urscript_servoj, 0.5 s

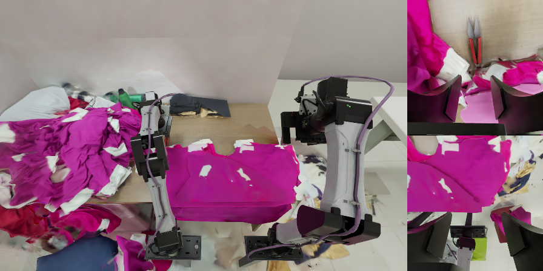R joints -12 85 111 -86 -6 -11, 276 -241 315, 50 -1 -87, 0 -100 0, 87. L joints 13 129 118 -59 7 19, 480 290 89, 35 -4 -94, -14 -99 -1, 49. Camera -108 70 822, 63 1 -78, 1 -100 -1
servoj([-0.2107, 1.4810, 1.9335, -1.5092, -0.0978, -0.1863]) # right
rq_move(0) # right
servoj([0.2236, 2.2601, 2.0511, -1.0226, 0.1143, 0.3377]) # left
rq_move(110) # left

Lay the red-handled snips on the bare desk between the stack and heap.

servoj([0.2220, 2.2787, 2.0798, -1.0294, 0.1312, 0.3457]) # left
rq_move(114) # left
